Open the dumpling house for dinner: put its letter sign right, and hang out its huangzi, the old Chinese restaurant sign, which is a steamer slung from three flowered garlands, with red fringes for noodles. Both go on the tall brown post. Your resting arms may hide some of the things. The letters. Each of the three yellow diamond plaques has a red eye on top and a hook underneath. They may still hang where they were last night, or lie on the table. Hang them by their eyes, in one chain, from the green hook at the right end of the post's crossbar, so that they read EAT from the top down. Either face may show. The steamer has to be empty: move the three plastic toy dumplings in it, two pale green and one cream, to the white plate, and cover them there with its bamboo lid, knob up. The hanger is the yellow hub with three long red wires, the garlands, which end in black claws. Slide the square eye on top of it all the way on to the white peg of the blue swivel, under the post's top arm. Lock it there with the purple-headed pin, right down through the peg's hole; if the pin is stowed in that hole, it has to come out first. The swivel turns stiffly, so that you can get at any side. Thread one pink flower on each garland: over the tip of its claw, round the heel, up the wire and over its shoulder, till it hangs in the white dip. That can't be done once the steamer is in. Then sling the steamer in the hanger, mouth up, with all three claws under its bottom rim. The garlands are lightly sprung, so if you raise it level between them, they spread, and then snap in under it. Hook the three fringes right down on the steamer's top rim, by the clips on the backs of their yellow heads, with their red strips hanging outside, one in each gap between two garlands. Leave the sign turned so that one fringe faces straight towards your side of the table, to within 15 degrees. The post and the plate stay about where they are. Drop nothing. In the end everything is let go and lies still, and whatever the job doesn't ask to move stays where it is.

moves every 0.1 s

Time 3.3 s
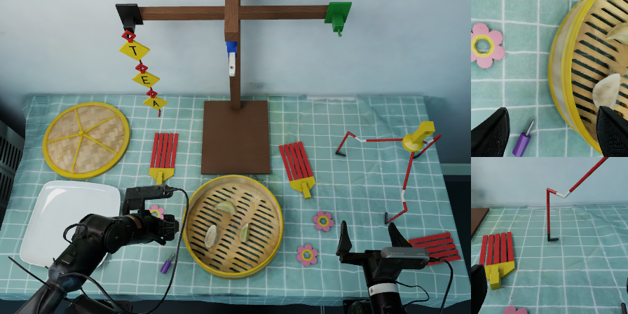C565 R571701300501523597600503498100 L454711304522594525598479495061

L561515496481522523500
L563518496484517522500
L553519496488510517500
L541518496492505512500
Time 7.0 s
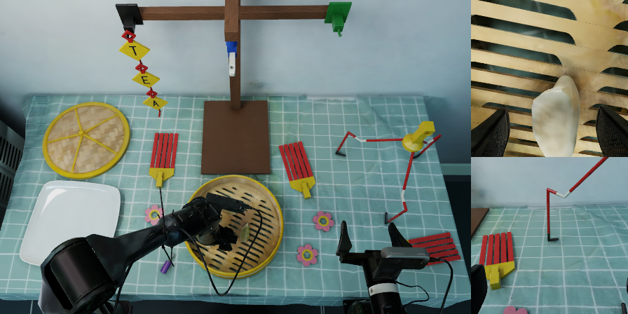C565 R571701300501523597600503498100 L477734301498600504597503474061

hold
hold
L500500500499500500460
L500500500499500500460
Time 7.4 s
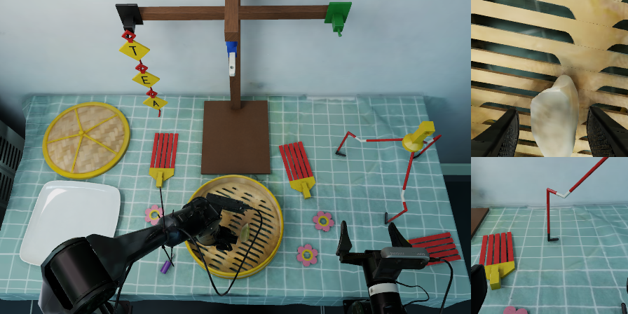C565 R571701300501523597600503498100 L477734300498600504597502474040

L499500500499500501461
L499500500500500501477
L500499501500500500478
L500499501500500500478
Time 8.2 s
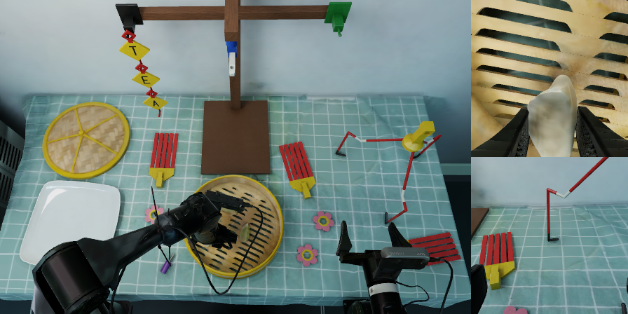C565 R571701300501523597600503498100 L476727300497600502597503475031

L475464520501489496490
L460467527501484496490
L443477528501483499490
L432486525501484502490
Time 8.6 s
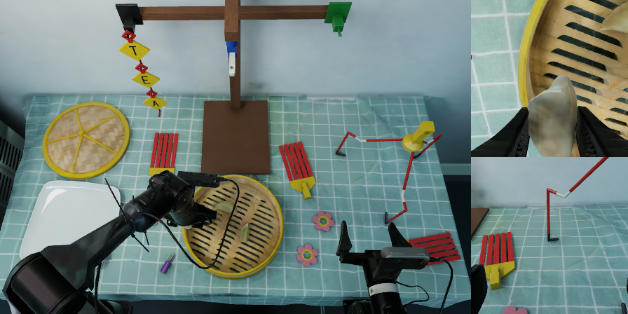C565 R571701300501523597600503498100 L463718309500600503600500492031

L425496519500489505490
L420501514499493507490
L419503511498498506490
L419504510498501505490
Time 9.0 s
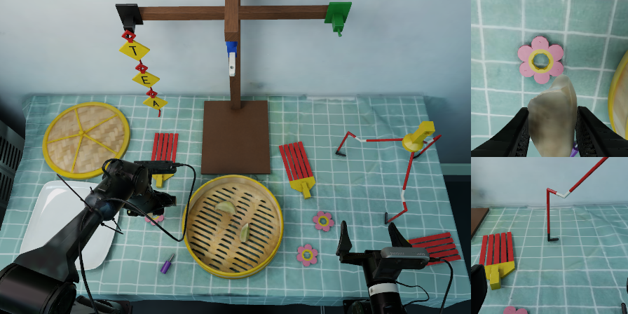C565 R571701300501523597600503498100 L437719315494600500600506502031

L419505509499505504490
L419506508499508503490
L419509507499510502490
L420511508499512501490
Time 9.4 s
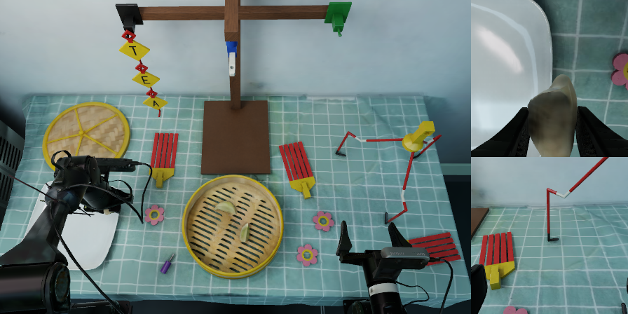C565 R571701300501523597600503498100 L411721318493600498600507497031

L420513510502513500490
L420513512504515499490
L428516510504514498490
L438518509504512497490
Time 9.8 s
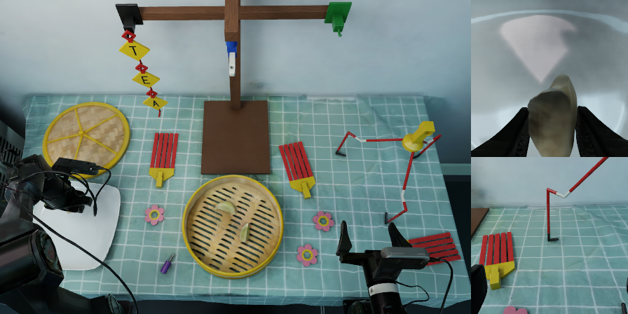C565 R571701300501523597600503498100 L386727321496600500598504483031

L460522507504507497490
L477524506504503499490
L491526504502500500490
L498528501501500499490
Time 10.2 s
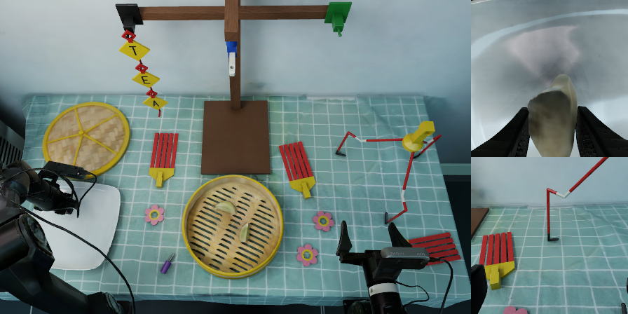C565 R571701300501523597600503498100 L378735322498600503598502479031

L501520499
L502511499
L501503500
hold
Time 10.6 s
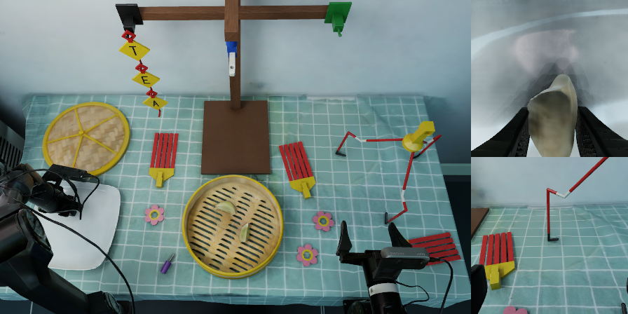C565 R571701300501523597600503498100 L379738322499600503598501478031

hold
L501501499500499500530
L500501499500499500530
L500500499500499500523
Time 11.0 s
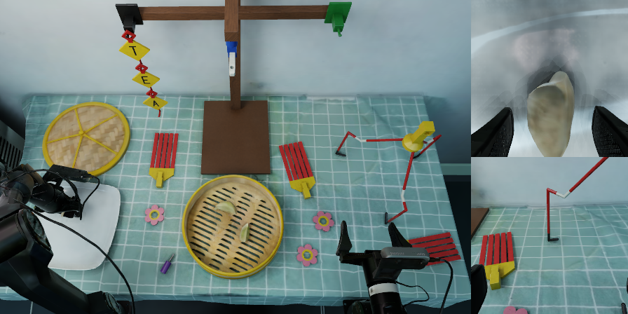C565 R571701300501523597600503498100 L379739322499600503598501479057

L500500500500500500505
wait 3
L501485498499500500500
L503470496498500499500
L511460497498499502500
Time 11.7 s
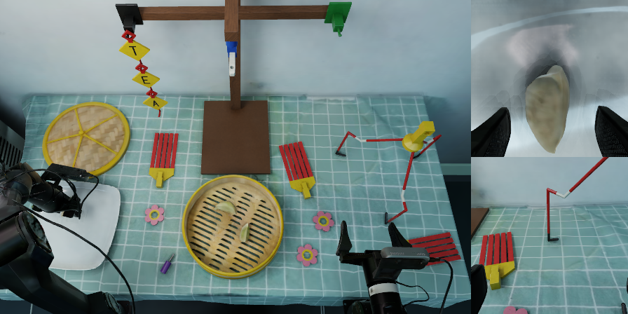C565 R571701300501523597600503498100 L379735322500600502598500479060

L519456497498498506500
L540460496498498508500
L559463495498499508500
L574472491497498505500
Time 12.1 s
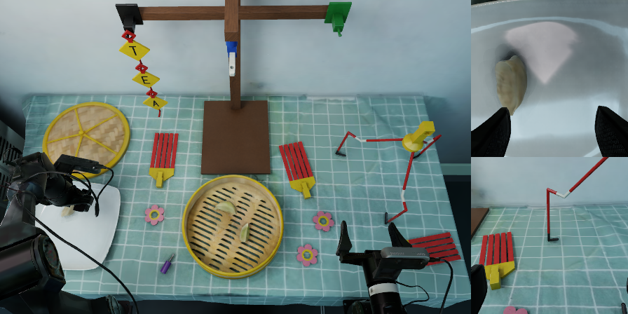C565 R571701300501523597600503498100 L393722321492600501598508480060

L580479488497497503500
L582485487498495501500
L582487486499495500500
L582490486500495499500
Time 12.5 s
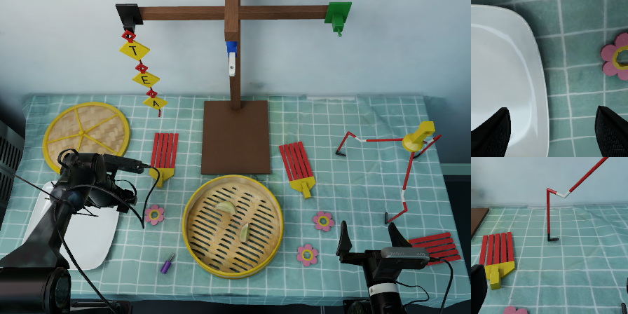C565 R571701300501523597600503498100 L420717318491600499598509482060

L582491485500495498500
L583493485501495497500
L584492486502496496500
L585494487503498496500
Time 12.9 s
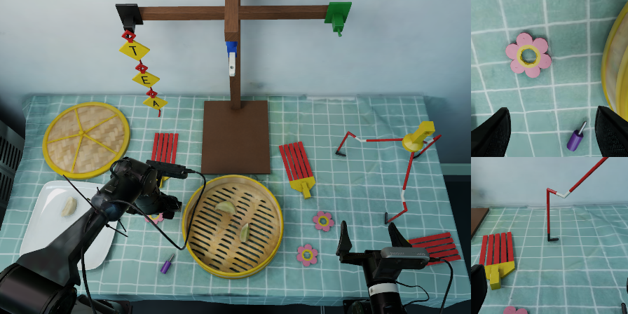C565 R571701300501523597600503498100 L448716313493600501599507484060

L585497486503500497500
L584500485504501497500
L584502485505501497500
L582504486506502496500
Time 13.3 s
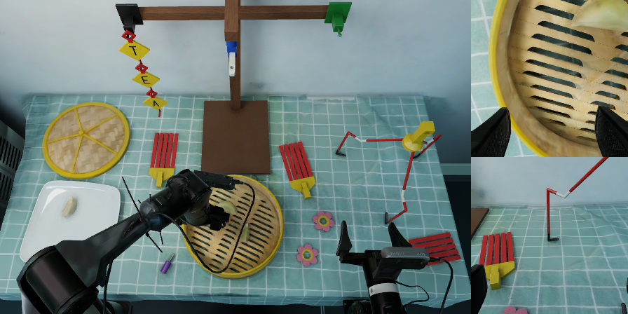C565 R571701300501523597600503498100 L475717307496600503598504482060

L581505487508502496500
L566504490507503497500
L554503491507503497500
L531501496505502499500
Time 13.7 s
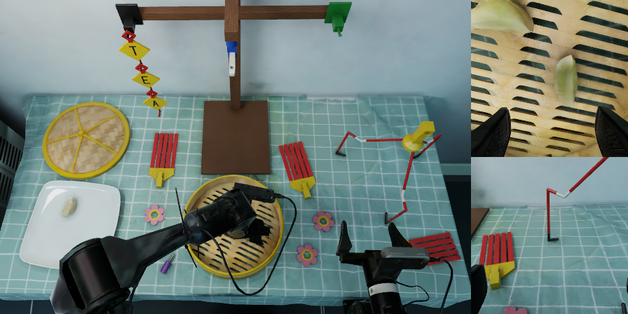C565 R571701300501523597600503498100 L496719302499600509598503479060

L515499500503501499500
L505497503
L503497503
L503497503
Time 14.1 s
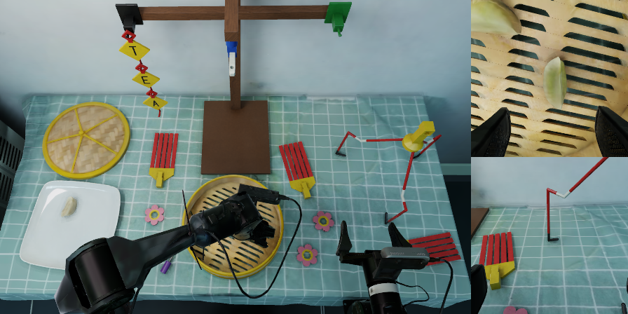C565 R571701300501523597600503498100 L498719302500599510598503479060

L503497503
L502498503
L501499502
hold
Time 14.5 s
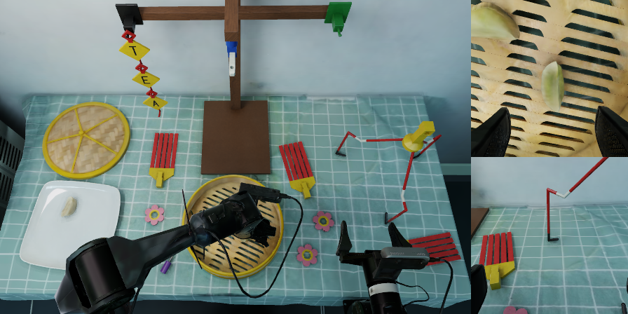C565 R571701300501523597600503498100 L498719303500599511598502478060

hold
hold
L503511501501498499500
L505521502501496499500
L504521502501496499500
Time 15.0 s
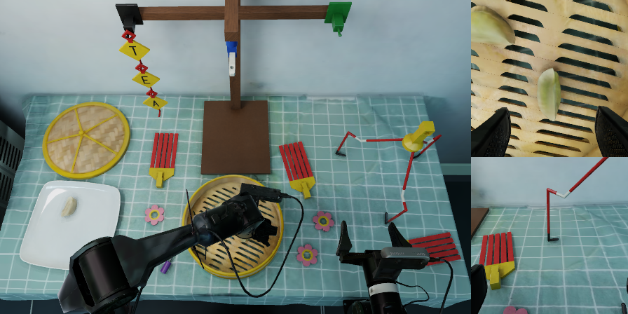C565 R571701300501523597600503498100 L500722304501599513598501481060

L501522500
L499520499499498501500
L498516499
L498515499
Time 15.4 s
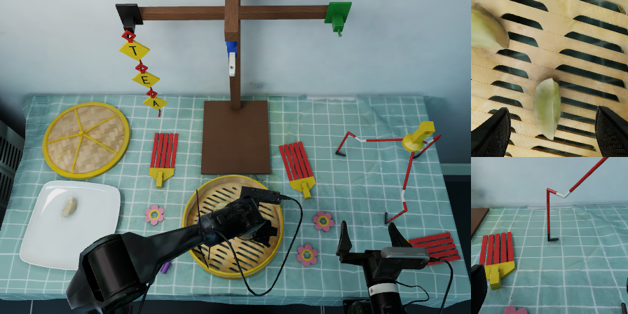C565 R571701300501523597600503498100 L500727304500599512598502483060

L498513499
L498513499
L498510499
L497510499
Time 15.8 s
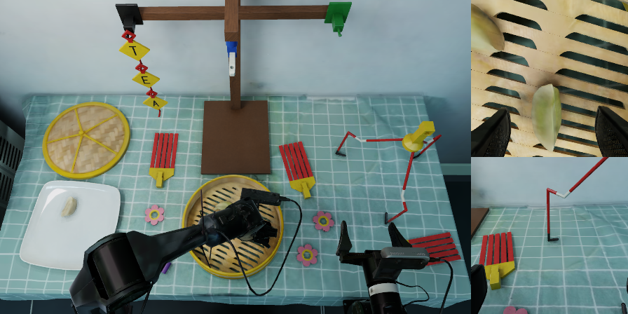C565 R571701300501523597600503498100 L500730304500599512598502483060

L497510499
L496511499
L496512499
L496509499
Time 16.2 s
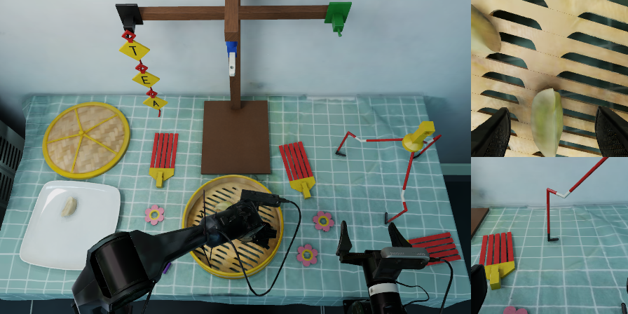C565 R571701300501523597600503498100 L500733304500599512598502482060

L496506499
L497504499
L497503499
L497503499
L496503499
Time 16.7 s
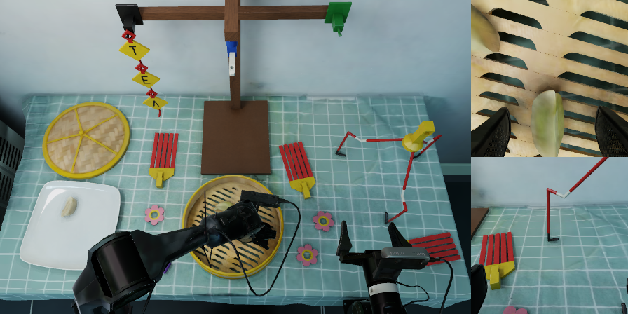C565 R571701300501523597600503498100 L500734304500599512598502482060

L497502499
L498501500
hold
hold
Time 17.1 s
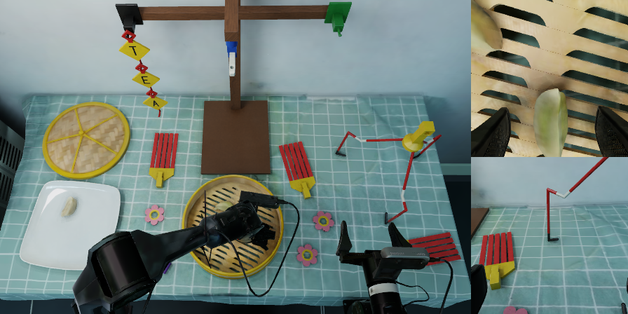C565 R571701300501523597600503498100 L499734303500599512598502482060

L500500500500500500460
L500500500500500500460
L500500500500500500462
L500500500500500500481
